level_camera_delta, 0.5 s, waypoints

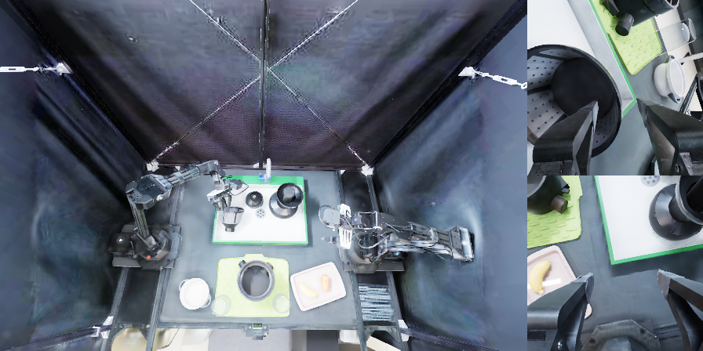R 252 876 204, -53 84 9, 18 1 98, 62. L -149 1018 312, 25 56 -79, -38 -70 -61, 37. Camera 1141, 2 90 44, 100 -3 0

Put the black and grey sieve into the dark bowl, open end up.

R500500500500500500500 L500501500500501500463
